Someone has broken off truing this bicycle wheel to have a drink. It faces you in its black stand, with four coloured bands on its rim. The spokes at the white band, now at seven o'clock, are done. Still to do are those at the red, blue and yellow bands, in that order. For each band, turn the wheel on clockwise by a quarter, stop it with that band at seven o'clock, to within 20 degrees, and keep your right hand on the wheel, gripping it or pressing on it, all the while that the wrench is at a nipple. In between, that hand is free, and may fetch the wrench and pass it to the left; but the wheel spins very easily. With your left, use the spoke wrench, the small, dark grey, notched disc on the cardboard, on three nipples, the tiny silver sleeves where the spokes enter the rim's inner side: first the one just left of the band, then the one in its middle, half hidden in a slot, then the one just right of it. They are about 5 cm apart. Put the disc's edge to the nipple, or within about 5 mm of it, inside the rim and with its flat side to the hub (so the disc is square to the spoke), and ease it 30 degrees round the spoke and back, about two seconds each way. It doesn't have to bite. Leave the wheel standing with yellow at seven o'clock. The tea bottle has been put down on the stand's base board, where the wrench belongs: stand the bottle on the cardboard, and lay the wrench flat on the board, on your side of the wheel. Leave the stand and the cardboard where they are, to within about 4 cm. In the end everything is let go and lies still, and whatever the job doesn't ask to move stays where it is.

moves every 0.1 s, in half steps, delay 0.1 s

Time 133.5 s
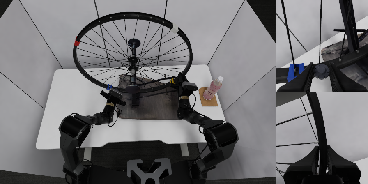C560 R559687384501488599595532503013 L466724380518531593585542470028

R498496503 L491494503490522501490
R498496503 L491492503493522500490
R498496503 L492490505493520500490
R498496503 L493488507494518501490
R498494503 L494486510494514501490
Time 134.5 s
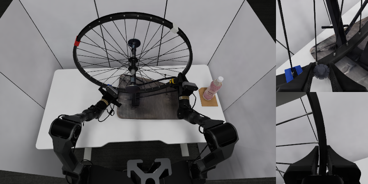C560 R559687384501488599595532503013 L466725379537541583575539447028

R498496503 L494486510509486497490
R498494503 L496490507511482498490
R499494502 L500494504514478497490
R499494502 L501496503514476497490
R498494503 L500502500513476499490
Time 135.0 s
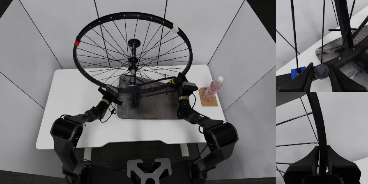C560 R559687384501488599595533503013 L465722381529536589582539458028

R499494502 L499508497512476500490
R499494502 L500508496511476502490
R499494502 L499508494511474502490
R499494502 L498508496511474502490
R499494502 L498506499512474500490
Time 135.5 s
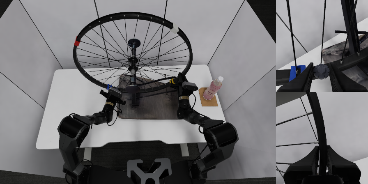C560 R559687384501488599595533503013 L466723380512528595588541477028

R499494502 L498502499513474501490
R499494502 L502498501513476501490
R498494503 L501496503513476501490
R498494503 L501496503513478501490
R499494502 L499496502511482502490
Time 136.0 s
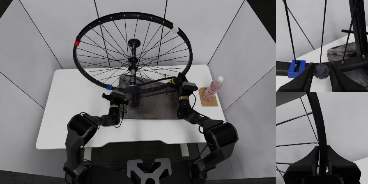C560 R559687384501488599595533503013 L467724381498522597591542493028

R499494502 L498498499508486503490
R498494503 L500498500508490503490
R498494503 L502496494505494503490
R499494502 L502496489
R499494502 L500494474500506504490
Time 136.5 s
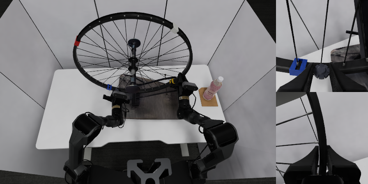C560 R559687384501488599595533503013 L467724380490519598591542501028

R498494503 L496492462497512505490
R499494502 L494492461495516504490
R499494502 L498494466494518501490
R499494502 L501498479494512501490
R498494503 L499502490497506501490
